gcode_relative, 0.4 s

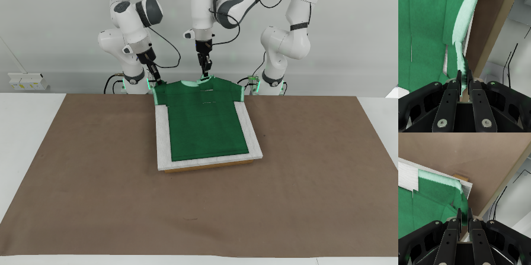R 219 -220 137, 15 30 -94, -89 -38 -26, 12. L 173 2 151, 24 8 -97, -91 -32 -25, 11. Camera 1059 -38 880, -59 1 -81, 0 100 2

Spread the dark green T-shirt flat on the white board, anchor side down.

T1 G91 G1 X0.0 Y-0.3 Z0.4 A0.0 B0.1 C0.0 S26.6
T2 G91 G1 X0.3 Y0.6 Z-0.8 A0.0 B0.0 C0.0 S26.4
